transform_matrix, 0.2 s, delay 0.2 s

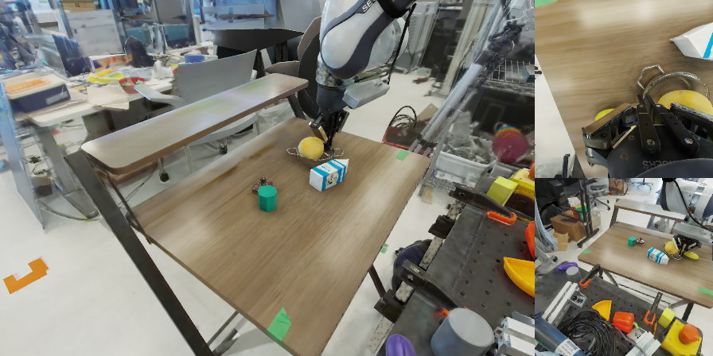R 679 -113 28, 0 0 -100, -1 100 0, 8. Camera 306 467 401, 58 -57 -58, -69 -72 1
matrix: -1.000 -0.010 0.000 0.679 -0.010 1.000 -0.004 -0.113 0.000 -0.004 -1.000 0.028; gripper: 0.008

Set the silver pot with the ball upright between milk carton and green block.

matrix: -1.000 -0.011 0.001 0.673 -0.011 1.000 -0.004 -0.107 -0.001 -0.004 -1.000 0.084; gripper: 0.000
